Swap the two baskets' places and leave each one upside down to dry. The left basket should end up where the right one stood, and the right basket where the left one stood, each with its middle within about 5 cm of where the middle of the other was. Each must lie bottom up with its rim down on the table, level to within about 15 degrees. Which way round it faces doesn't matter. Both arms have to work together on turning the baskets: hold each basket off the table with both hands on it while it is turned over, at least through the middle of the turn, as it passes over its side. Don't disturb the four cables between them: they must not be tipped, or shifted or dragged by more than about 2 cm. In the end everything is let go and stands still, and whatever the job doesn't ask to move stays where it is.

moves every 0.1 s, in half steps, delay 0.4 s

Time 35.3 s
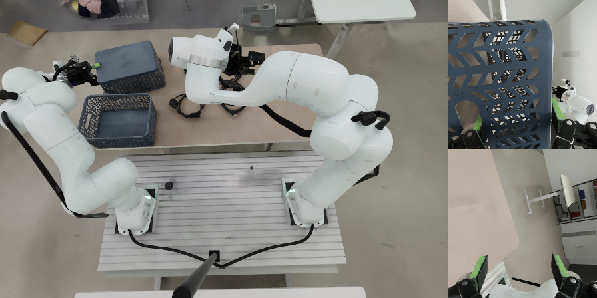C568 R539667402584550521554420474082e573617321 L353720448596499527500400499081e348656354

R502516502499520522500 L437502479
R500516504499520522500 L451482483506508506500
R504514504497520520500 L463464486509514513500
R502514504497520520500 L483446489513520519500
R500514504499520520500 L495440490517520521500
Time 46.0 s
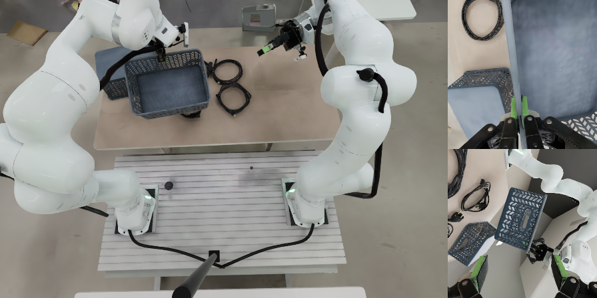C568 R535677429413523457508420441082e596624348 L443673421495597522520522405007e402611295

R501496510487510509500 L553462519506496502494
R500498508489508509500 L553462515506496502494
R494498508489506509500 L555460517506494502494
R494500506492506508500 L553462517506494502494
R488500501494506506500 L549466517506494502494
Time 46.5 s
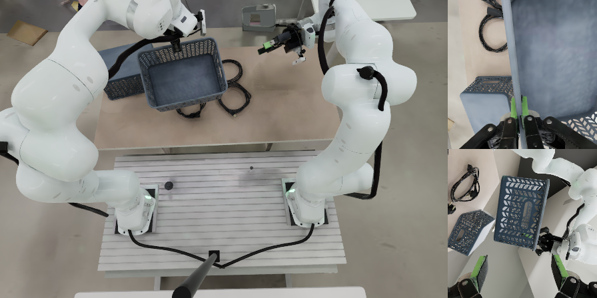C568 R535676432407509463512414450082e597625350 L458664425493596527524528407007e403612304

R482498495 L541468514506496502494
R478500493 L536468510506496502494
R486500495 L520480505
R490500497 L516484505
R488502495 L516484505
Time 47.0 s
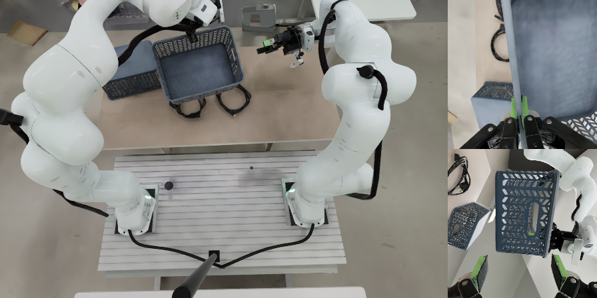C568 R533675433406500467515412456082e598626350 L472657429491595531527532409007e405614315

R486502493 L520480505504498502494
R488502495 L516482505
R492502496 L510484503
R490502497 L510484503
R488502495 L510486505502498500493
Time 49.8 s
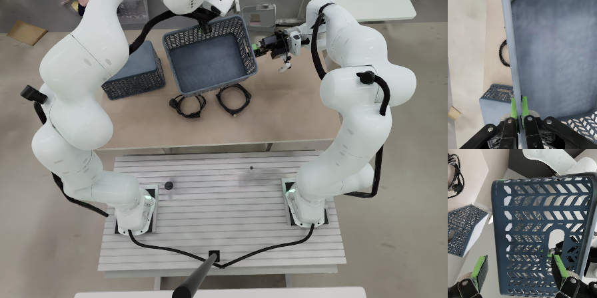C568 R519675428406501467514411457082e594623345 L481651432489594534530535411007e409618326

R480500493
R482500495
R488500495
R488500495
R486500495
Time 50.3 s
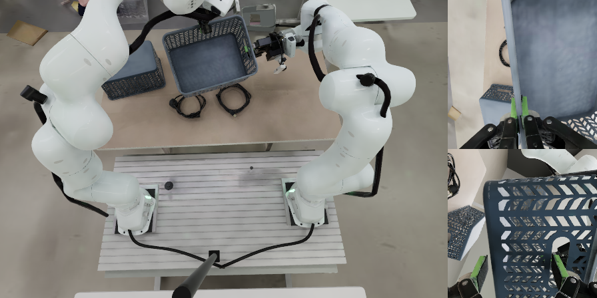C568 R514675426406500467514410458082e593622344 L481651432489594534530535411007e409618326

R490500497
hold
R500500500500502498460
R500498500500500498460
R500498500500500500460
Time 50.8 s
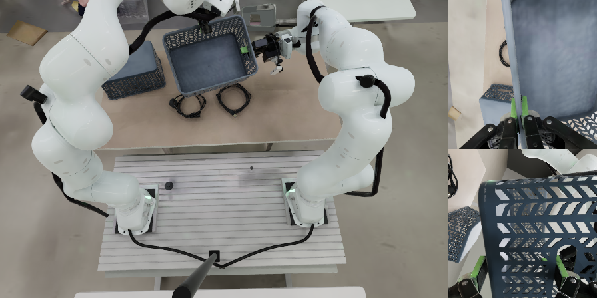C568 R511675425406500467514410458082e592621343 L481651432489594534530535411007e409618326

R500498498500498502460
R500498498500498502460
R500498498500498502460
R500496498
R500496498
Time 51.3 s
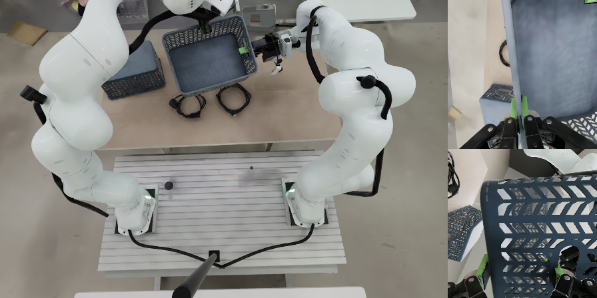C568 R511676425405501468513410457073e592621342 L481651432489594534530535411007e409618325

R500496500
R500496500
R500496498
hold
R500496498
R500496498
R500496498
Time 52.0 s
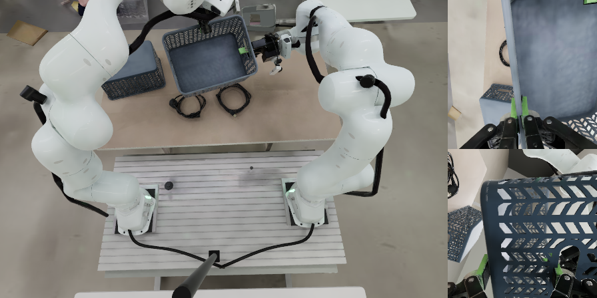C568 R511676425405501467514411458073e592621343 L481650432489594534530535411007e409618324

R500492500506500502490 L502492496508500504494
R500488502512500505490 L504484492514500507494
R500480504524500509490 L507470482525498511494
R498478506531500514490 L507464476533498514494
R498474508535498514490 L510462470537496516494
R496476506535498514490 L510466470537496514494
R497474510535500514490 L509468474537498514494
R496476508535500516490 L511470473537498516494
R496474506535498516490 L512472471537498516494
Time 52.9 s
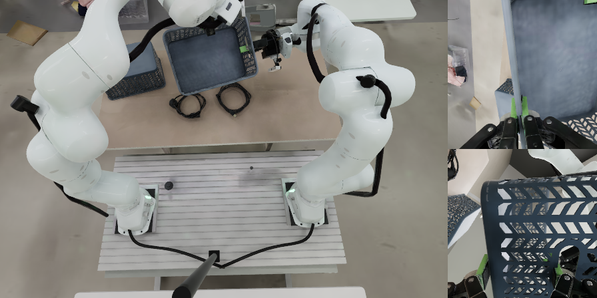C568 R511672426406500467521422441073e592621343 L483643428482584551526554420007e409615317

R498472508535498514490 L512474471537498514494
R498472506535500514490 L512478471539498514494
R498472504535498514490 L512478469539498514494
R498472502535498516490 L512480469537498514494
R498470504535498514490 L512482471537498514494
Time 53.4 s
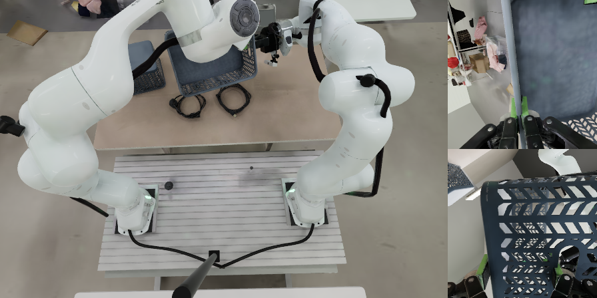C568 R511665429406498466530449419073e593622343 L487634420471559575517580443007e408613304

R498472502535498514490 L514486471537498516494
R500472500535498514490 L514488469537498514494
R500472500535498514490 L512490471537498514494
R500472500535498514490 L511492473537498514494
R502472500535498514490 L513496473537498516494
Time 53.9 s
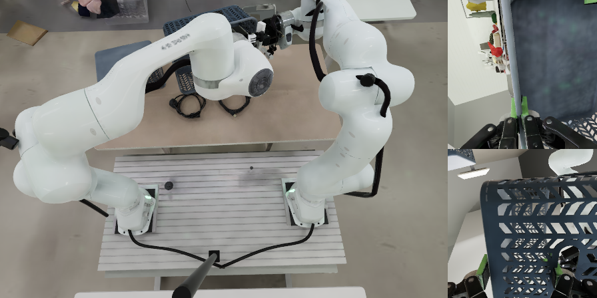C568 R510656431407497464536487408073e593622344 L491628410464523591504597477007e408612297

R502472498535500514490 L513496475537498516494
R502472498535500514490 L511498477537498514494
R500474496535498514490 L509500476537498514494
R500474496535498514490 L509502478537498514494
R502474496537498514490 L511504481537498514494
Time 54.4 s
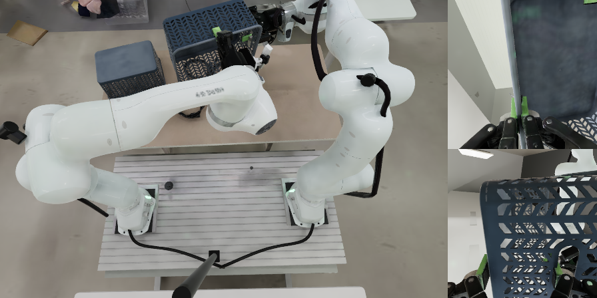C568 R511648431407496462536523409073e593622344 L495626401463487592490599510007e411613299

R504474496537498514490 L511506483537500514494
R504474494535498514490 L509506484539500514494
R502476492535500514490 L507508486539498516494
R504478492535500512490 L509510486539498516494
R504478492535500512490 L509510490537498514494
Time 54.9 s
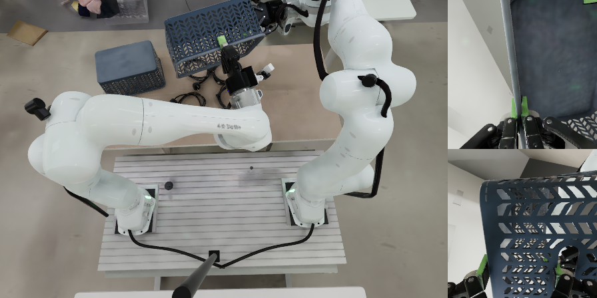C568 R511641431408496461531553421073e593621343 L498627395466456583479590539007e416616310

R502476492535498512490 L506510492537498514494
R502478492535498514490 L506512494537498514494
R504480492535498514490 L504512496537498516494
R504480492533500512490 L504512500537498514494
R505480490533500512490 L504510500537498514494
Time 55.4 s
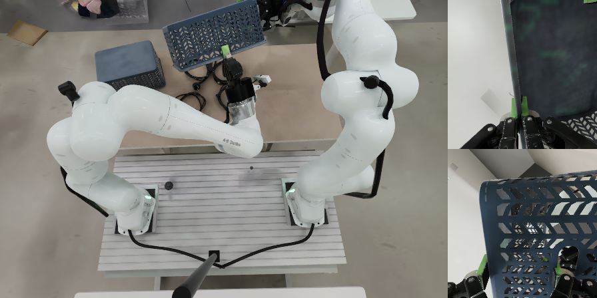C568 R512632430409497459521582447073e594621342 L501631391475424560467565568007e423623324

R502486492526500507490 L502508500528498509494e528516499
R502494494516500505490 L502504502520498507494e525506485
R502492494510500505490 L502498500508500502540
R500490494512500505490 L500500502502500502540
R500482496516502507490 L500512500500500500540
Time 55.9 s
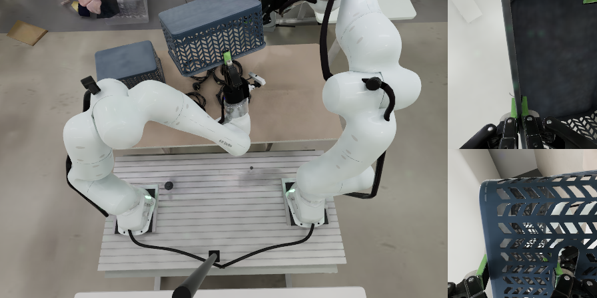C568 R514627428409499458511596473073e594620340 L502635390484408535460539583007e429629332

R502478498516502507490 L503522488502502500531e525508485
R504478500514502507490 L503526484502502498523e531510480
R502484500510502505490 L501516488502500498515
R500488502508504504490 L500508492500500498506
R500490504506504502490 L496506500
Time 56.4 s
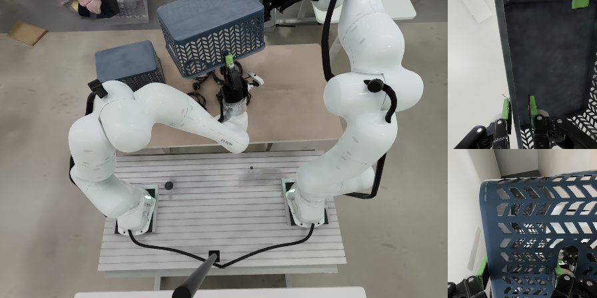C568 R514622425410499457505599489073e594619339 L503638390487406531458533585035e433631330

R500492504504504502490 L498508494e517504481
R500494506504502502490 L499508490e521504475
R500490504506502502490 L501510490
R500490504506502502490 L500506494
R500496506 L496502502
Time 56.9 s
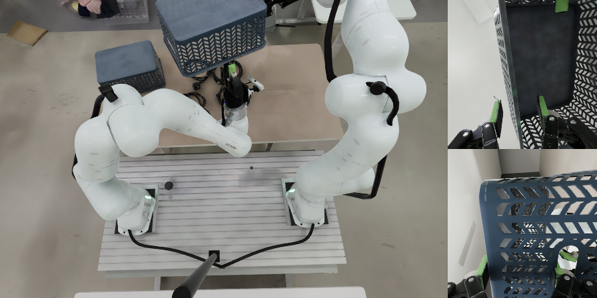C568 R515619424410500456501600497073e595618337 L503643388487406531458533585050e438632328

R500500506 L498496498
R500502508 L500494496
R498500508 L498496496
R498500508 L498496498
R498500508 L498496498
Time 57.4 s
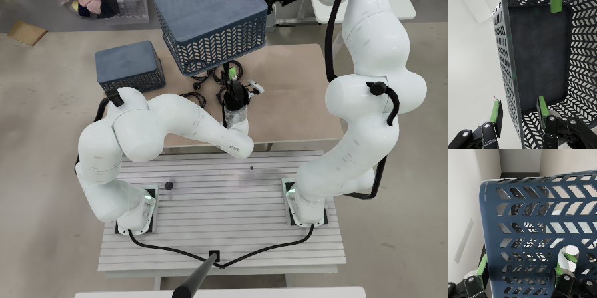C568 R515617423410500456500600501073e595618337 L504645388487406531458534584050e440633326

R498502508 L498496498
R500502508 L498496498
R500500506 L498496498
R500500504 L498496498
R498500504
R498500504
R498500504
R500500504
R500500504
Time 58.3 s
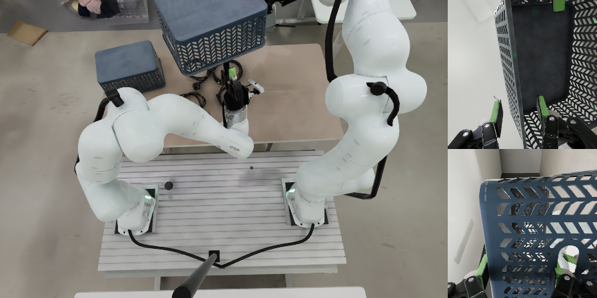C568 R515617424410500456499600501073e595618337 L504644387486406530459533585050e440633326

R500500504
R500500504
R500500504
R508502506498504500490 L498500500500500498533
R517502511 L496500500500498498533
R543504516500506500490 L494502502496496498530
R563504519500508500490 L492504502494496496521
R565506519500508500490 L490502499494496496512e505496482
R559508517500508500490 L488502501494496496500e505496482
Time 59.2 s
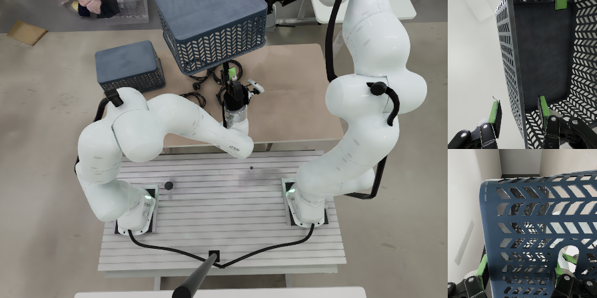C568 R516617425409500458500600500073e595618337 L503644387486406530459533585058e440633325

R555508519500508500490 L490502501494496498500
R563508519500508500490 L492502502494496498500
R569510518500506500490 L488502503494496496500
R565512519500508498490 L488502501494496496500
R559512521500508498490 L490502499494496496500
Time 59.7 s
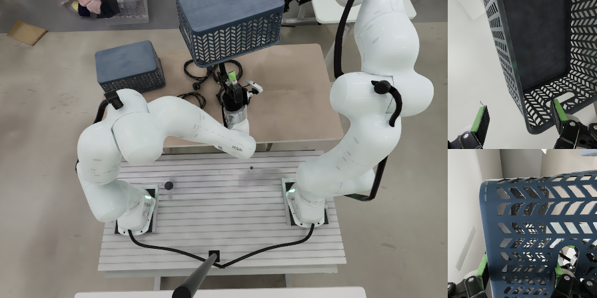C568 R531618430407499464499600500073e598618337 L501645387482407533457538582083e441632323

R559518517500508500490 L488504501494494496500
R559526515500506500490 L488504501492494496500
R563532515500506500490 L488504501494496496500
R546522510 L492502500496498496500
R542526508500504498490 L490502501494496496500
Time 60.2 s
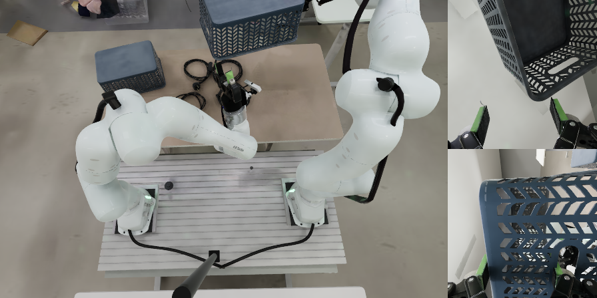C568 R549621435404499472499600500073e603619338 L498645387478410537455543578083e440631323

R546536508500506498490 L488504501494494496500
R554538509500508498490 L488502501494496496500
R552542505500506500490 L490504501494496496500
R542546504502504500490 L488504501494496496500
R542550504500506500490 L490502501494496496500
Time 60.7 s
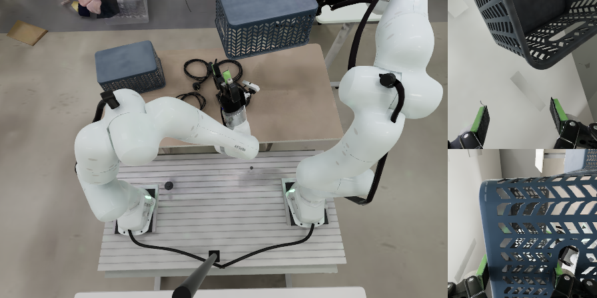C568 R561627438403499477499600500073e606620340 L496646387474412540453547575083e439631322

R546552502 L488502501494496496500
R544552498500504498490 L486504503492496496500
R542554498500504500490 L488504501492496496500
R544556500500506500490 L484502503490494491500
R544554500500506500490 L478504505491492489500
